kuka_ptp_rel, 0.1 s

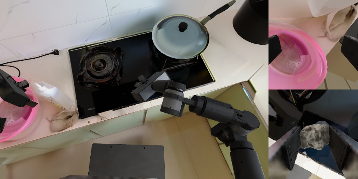R joints 160 -81 15 91 54 -73 -145, 469 -80 110, 36 39 -85, 69 -73 -4, 35. L joints -137 -65 119 -114 -61 135 -14, 370 413 185, -2 -1 -100, -67 -74 3, 86. Camera 159 -76 832, 37 3 -93, 3 -100 -2

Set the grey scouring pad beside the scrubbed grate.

R: PTP_REL {A1 -0.13, A2 -5.16, A3 -3.45, A4 -4.10, A5 -1.57, A6 1.32, A7 2.75}
R: GRIP(0.0)
